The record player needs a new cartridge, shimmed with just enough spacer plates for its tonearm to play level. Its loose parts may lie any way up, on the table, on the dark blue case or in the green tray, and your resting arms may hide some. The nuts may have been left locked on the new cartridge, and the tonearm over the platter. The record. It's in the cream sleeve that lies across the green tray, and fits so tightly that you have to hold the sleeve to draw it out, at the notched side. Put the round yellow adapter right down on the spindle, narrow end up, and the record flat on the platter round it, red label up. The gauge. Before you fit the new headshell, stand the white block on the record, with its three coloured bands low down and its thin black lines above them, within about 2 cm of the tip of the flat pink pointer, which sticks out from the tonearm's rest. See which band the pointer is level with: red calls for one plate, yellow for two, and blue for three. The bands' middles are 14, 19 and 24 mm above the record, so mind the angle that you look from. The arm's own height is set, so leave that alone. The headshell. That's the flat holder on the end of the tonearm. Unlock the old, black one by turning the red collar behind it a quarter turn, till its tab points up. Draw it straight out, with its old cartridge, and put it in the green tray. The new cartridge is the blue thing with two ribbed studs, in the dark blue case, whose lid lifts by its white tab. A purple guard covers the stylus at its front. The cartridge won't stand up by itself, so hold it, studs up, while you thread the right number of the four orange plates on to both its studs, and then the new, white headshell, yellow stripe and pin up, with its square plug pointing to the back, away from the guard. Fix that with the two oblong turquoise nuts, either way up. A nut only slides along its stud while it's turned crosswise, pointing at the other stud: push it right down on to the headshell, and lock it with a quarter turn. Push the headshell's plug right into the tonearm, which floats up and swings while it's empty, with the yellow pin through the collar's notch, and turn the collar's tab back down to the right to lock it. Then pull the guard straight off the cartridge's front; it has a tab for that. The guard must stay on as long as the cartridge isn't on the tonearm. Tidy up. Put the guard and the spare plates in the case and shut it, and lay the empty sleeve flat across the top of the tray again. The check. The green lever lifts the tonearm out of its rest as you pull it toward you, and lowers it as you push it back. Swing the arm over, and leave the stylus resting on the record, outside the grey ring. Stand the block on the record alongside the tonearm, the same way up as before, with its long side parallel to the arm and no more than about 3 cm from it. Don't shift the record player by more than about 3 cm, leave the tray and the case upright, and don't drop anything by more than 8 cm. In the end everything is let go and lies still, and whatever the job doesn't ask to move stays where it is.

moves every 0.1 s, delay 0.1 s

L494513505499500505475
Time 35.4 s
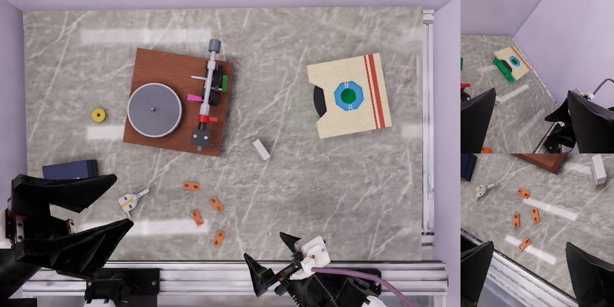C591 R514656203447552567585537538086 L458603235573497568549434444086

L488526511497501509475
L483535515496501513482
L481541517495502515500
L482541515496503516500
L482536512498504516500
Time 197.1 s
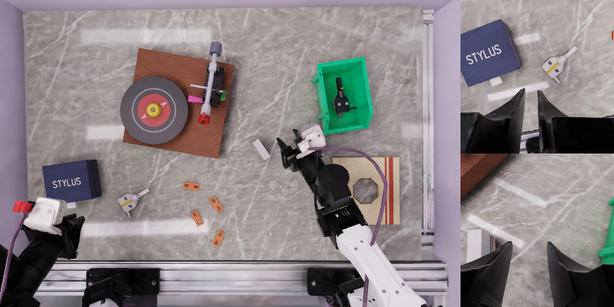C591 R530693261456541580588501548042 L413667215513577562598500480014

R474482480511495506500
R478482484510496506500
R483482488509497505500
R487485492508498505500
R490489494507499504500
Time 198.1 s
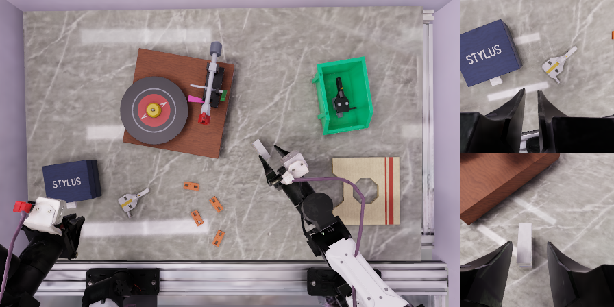C591 R519692251446529579582501557042 L413667215513577562598500480014

R494504496
R496500498
R497496500
R497497499
R498498499
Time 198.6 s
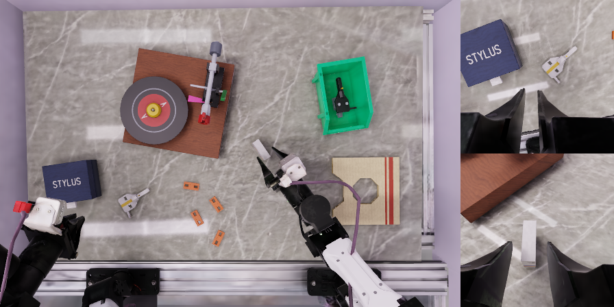C591 R518693250445527579582501557042 L413667215513577562598500480014

R498499499
R498499499
hold
hold
hold
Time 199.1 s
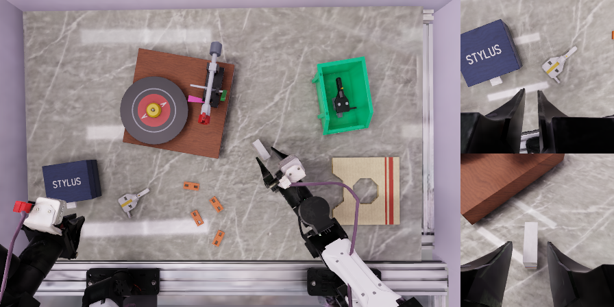C591 R518692250445526579582500557042 L413667215513577562598500480014

hold
R500506499
R500512500
R500517500
R500518501
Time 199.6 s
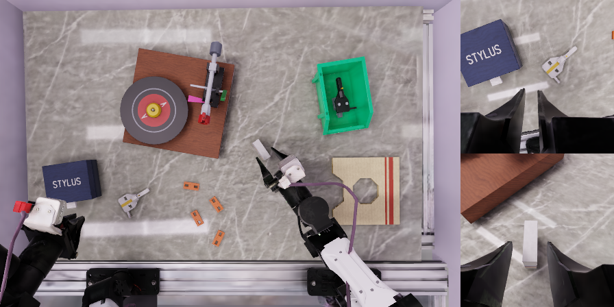C591 R518695250445527579582500557042 L413667215513577562598500480014

R499509501
R499504502
R498501503502500503500
R499504503
R499505502
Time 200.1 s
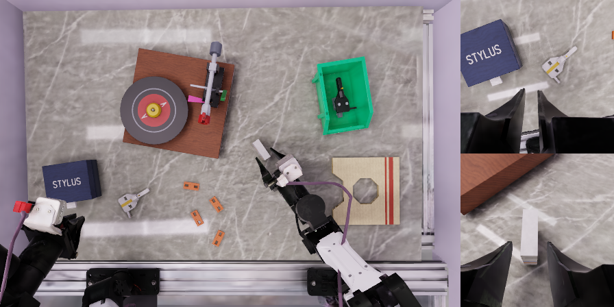C591 R518701250445528579582501557042 L413667215513577562598500480014

R499504501
R499504501
R499505501
R500504501
hold
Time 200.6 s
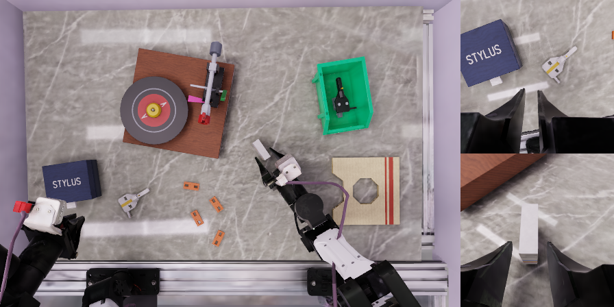C591 R518703250445528579582501557042 L413667215513577562598500480014

R499497502
R499496502
R499498501
hold
hold
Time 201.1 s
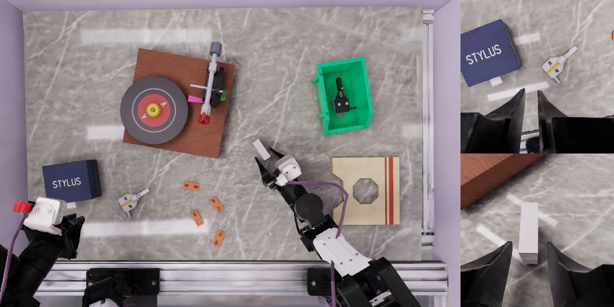C591 R518703250445527579582501557042 L413667215513577562598500480014

R500499501500500500460
R500499501500500500460
R500500501500500500471
R499500500500499499483
R499500500500499499483
